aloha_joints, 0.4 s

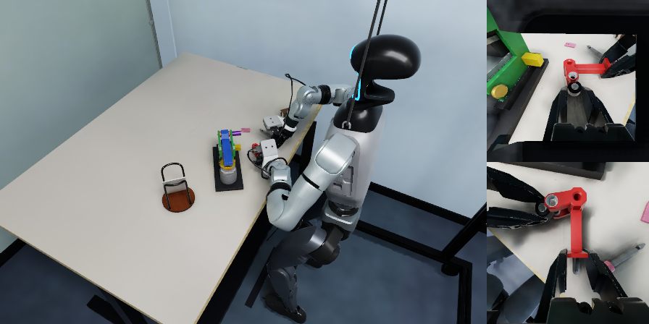R joints -39 -56 35 -25 73 72 -14, 254 -88 21, 33 36 -87, 74 -67 0, 24. L joints -27 41 -61 -21 -41 18 24, 258 -8 26, 67 -60 -44, -67 -74 -2, 22. Camera -94 711 843, 35 -59 -73, -86 -52 1
[-0.469, 0.716, -1.062, -0.372, -0.719, 0.310, 0.419, 0.26, -0.675, -0.969, 0.616, -0.430, 1.274, 1.254, -0.240, 0.29]

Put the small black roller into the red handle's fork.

[-0.538, 0.698, -1.032, -0.408, -0.837, 0.466, 0.468, 0.00, -0.675, -0.969, 0.616, -0.430, 1.274, 1.254, -0.240, 0.00]
